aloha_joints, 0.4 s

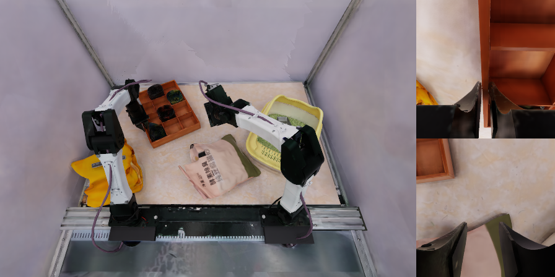R joints 38 106 86 -31 15 13, 394 -43 153, 63 19 -76, 32 -95 3, 42. L joints 3 130 105 -61 -2 -23, 428 326 44, 9 4 -100, 45 -89 0, 7. Camera -117 -26 874, 50 3 -87, 0 -100 -4
[0.059, 2.262, 1.835, -1.058, -0.031, -0.408, 0.08, 0.659, 1.847, 1.509, -0.548, 0.264, 0.227, 0.48]

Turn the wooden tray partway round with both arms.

[0.052, 2.259, 1.837, -1.091, -0.031, -0.401, 0.00, 0.816, 2.166, 1.784, -0.280, 0.370, 0.245, 0.47]
